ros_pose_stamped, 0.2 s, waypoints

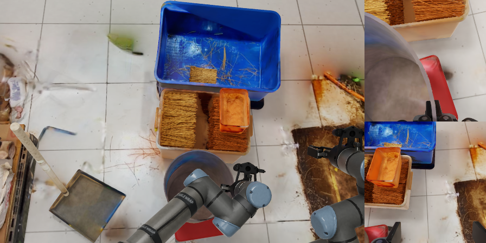R 373 -372 690, 52 1 -86, -2 -100 -2, 88. L 285 -96 462, 27 6 -96, -14 -98 -10, 7. Camera -3 185 1791, 39 -7 -92, -2 -100 6
right_pose: {position: {x: 0.3729, y: -0.3724, z: 0.6903}, orientation: {x: -0.963, y: 0.015, z: -0.269, w: 0.008}}
right_gripper: {position: 0.0876}
left_pose: {position: {x: 0.2846, y: -0.0964, z: 0.4616}, orientation: {x: -0.987, y: 0.077, z: -0.132, w: 0.041}}
left_gripper: {position: 0.0067}

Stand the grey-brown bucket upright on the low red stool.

left_pose: {position: {x: 0.2472, y: -0.1337, z: 0.4038}, orientation: {x: -0.988, y: 0.067, z: -0.134, w: 0.041}}
left_gripper: {position: 0.0001}
